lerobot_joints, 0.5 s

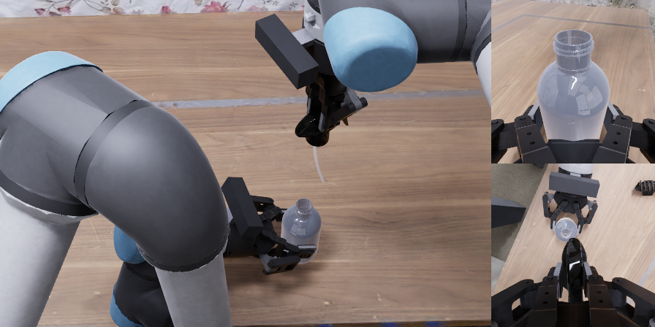R joints -179 -98 100 -94 -89 -116, 438 -106 336, 4 1 -100, 89 46 4, 19. L joints -221 -48 135 -235 -118 16, 424 -92 60, 26 -85 -47, -96 -29 0, 59. Camera -142 17 992, 61 -3 -80, -4 -100 0
{"right_j1.pos": -178.9, "right_j2.pos": -98.2, "right_j3.pos": 99.6, "right_j4.pos": -93.7, "right_j5.pos": -89.5, "right_j6.pos": -116.2, "right_grip.pos": 23, "left_j1.pos": -220.7, "left_j2.pos": -47.6, "left_j3.pos": 134.6, "left_j4.pos": -234.8, "left_j5.pos": -118.1, "left_j6.pos": 16.3, "left_grip.pos": 69}

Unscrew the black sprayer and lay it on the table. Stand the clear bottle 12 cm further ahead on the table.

{"right_j1.pos": -192.6, "right_j2.pos": -97.0, "right_j3.pos": 110.2, "right_j4.pos": -121.1, "right_j5.pos": -80.4, "right_j6.pos": -123.0, "right_grip.pos": 0, "left_j1.pos": -219.2, "left_j2.pos": -50.1, "left_j3.pos": 132.7, "left_j4.pos": -230.0, "left_j5.pos": -119.5, "left_j6.pos": 17.3, "left_grip.pos": 22}
